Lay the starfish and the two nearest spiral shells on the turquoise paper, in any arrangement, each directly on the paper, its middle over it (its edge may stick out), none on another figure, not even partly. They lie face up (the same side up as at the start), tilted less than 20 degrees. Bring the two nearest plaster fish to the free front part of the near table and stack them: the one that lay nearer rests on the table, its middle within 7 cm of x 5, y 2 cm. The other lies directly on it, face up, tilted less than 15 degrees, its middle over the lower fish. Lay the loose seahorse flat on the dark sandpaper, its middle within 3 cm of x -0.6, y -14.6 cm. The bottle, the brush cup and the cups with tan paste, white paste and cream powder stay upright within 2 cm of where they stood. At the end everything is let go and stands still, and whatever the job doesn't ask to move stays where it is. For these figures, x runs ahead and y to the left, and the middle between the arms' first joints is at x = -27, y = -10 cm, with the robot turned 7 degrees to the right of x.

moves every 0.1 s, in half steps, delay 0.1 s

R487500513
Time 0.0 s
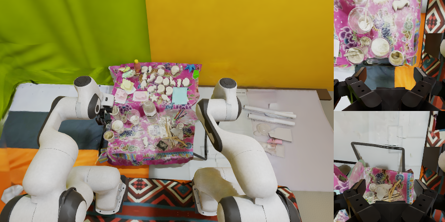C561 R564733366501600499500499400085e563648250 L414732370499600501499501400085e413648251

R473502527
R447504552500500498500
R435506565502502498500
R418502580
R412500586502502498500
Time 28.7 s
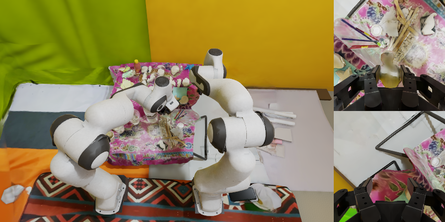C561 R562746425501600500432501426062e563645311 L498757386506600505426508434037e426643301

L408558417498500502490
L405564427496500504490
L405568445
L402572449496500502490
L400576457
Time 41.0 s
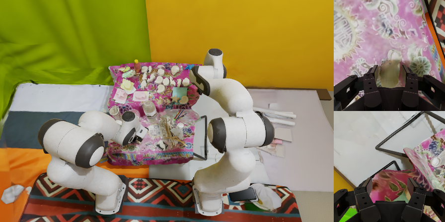C561 R562746425501600500432501426062e563646311 L451797361500600500453500412044e422642300

hold
R482502507500494500509 L500482500
R461506512500486500509 L500464500
R429508525502468498505 L494434496
R410510532502454496500 L489418489
R392510539502436494500 L479410485
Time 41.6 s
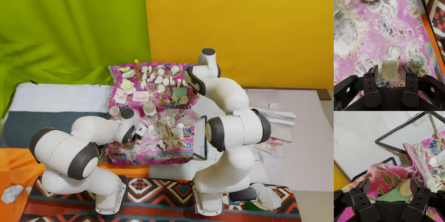C561 R549748429502600502450502413071e560648315 L450785361500600500453500412044e417642288

R386512540502424494500 L475410483
R386512542500420492500 L479430485
R392510541500418492500 L485448487
R394512541500416490500 L492480494
R394512539498416490500 L496496498
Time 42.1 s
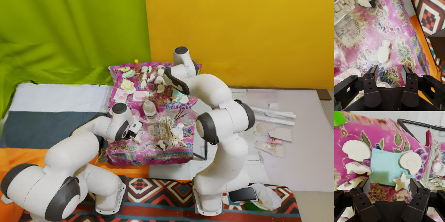C561 R519751439506600506525505403071e552655327 L445769358500600500453500412044e409643265

R390518541497420488500
R384520542497424488500
R400528541498440492500
R418532534498454494500
R459534526498472496500
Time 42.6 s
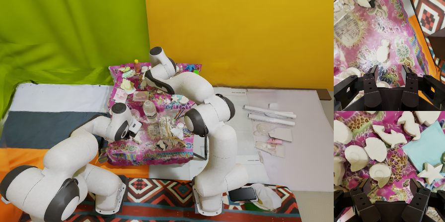C561 R492758448510599510577499436071e544666339 L445769358500600500453500412044e408644264

R481536515498486496500
R498520506
R500504502
R498494502
hold
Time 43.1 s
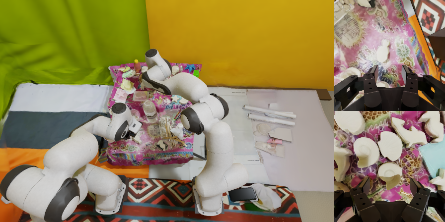C561 R489763450511599510581497441071e541672343 L445769358500600500453500412044e409643265

hold
hold
R504516500500502500500
R506530502500504500500
R506548506500506502500
R504552508
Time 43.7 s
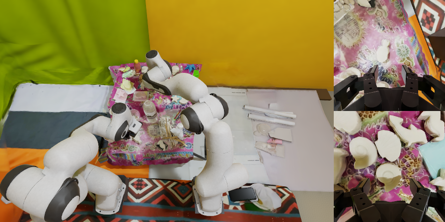C561 R490766450511599509580497440071e541672344 L445769358500600500453500412044e409643265

R504542506
R502530504
R502518502
R502514502
R502508502
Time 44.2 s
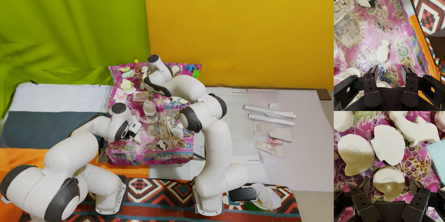C561 R491776451511599509579497439071e541676346 L445769358500600500453500412044e409643265

R500502502
hold
hold
R500500502502500500460
R500500502502500500460
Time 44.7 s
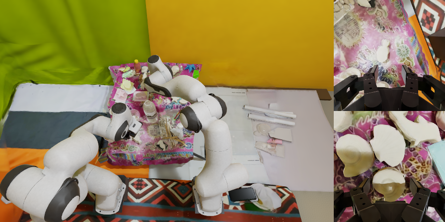C561 R491776451511599510579497439069e541676346 L445769358500600500453500412044e409643265

R500500500500500500460
R500498498500500500460
R500498498500500500460
R500498500500500500460
R500500500500500500460
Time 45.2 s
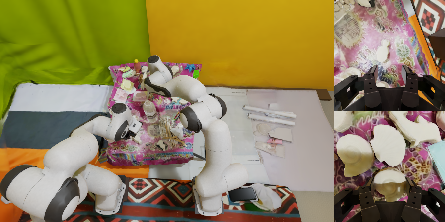C561 R491776451511599510579497439052e541676346 L445769358500600500453500412044e409643265

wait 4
R498482500
R496464498
R500442492500496500490
R505436486498492500490
R535454480496488498490
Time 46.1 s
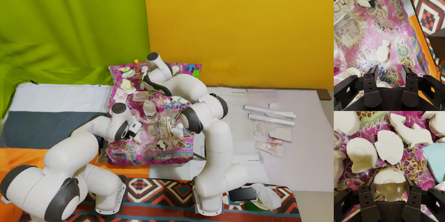C561 R491766451511599511581498441052e543671343 L445769358500600500453500412044e409643265

R561472475496484498490
R594488471496476498490
R608490467498468500490
R608494463496470500490
R600496465498474500490
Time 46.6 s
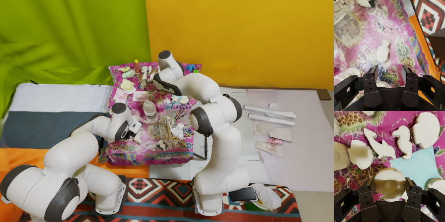C561 R514761444511599510592493461052e551661335 L445769358500600500453500412044e409643265

R571510475498480498490
R553522485498486500490
R524540495498492500490
R512546503
R502538506
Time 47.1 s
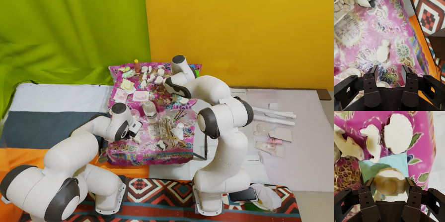C561 R527768440511599510595492471052e557657331 L445769358500600500453500412044e409643265

R502526504
R504510504
R502508502
R500508500
R500504500
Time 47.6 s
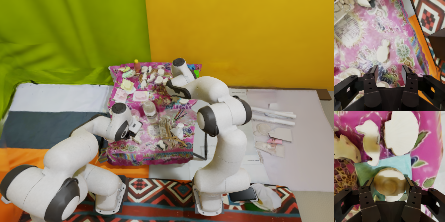C561 R527772441511599510595492471052e557659334 L445769358500600500453500412044e409643265

hold
hold
hold
R500498500500500500514
R500498500500500500511
R500500500500500500511
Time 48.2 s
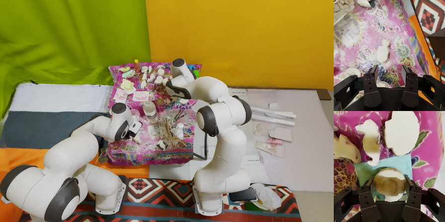C561 R527772441511599510595492471059e557659334 L445769358500600500453500412044e409643265

R500500500500500500505
hold
hold
R498482498
R496464496
R492432492
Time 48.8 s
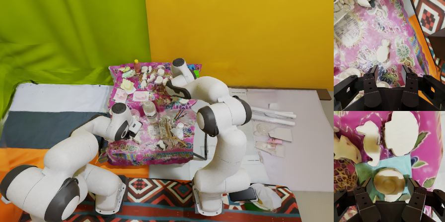C561 R527769441511599511595492471063e557657332 L445769358500600500453500412044e409643265

R489418489
R490426490
R494446492
R498478496
R498494500
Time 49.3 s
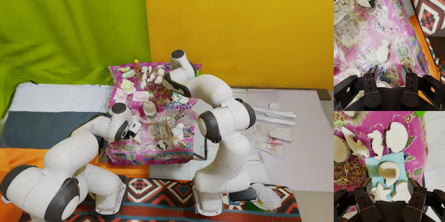C561 R525753439512599510595492471063e556653326 L445769358500600500453500412044e409643265

hold
hold
hold
hold
hold
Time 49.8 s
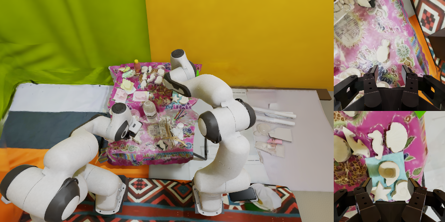C561 R525753439511599510595492471063e556653326 L445769358500600500453500412044e409643265

hold
hold
hold
hold
hold
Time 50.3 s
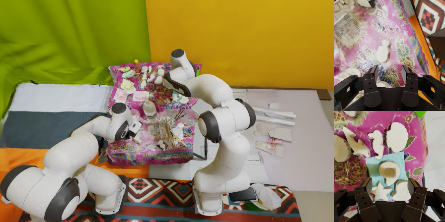C561 R525753439511599510595492471063e556653326 L445769358500600500453500412044e409643265

hold
hold
hold
hold
hold
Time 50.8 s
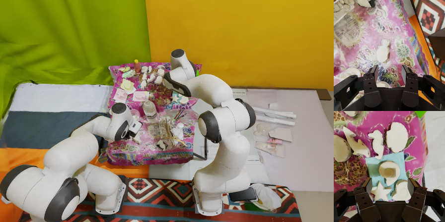C561 R525753439511599510595492471063e556653326 L445769358500600500453500412044e409643265

done
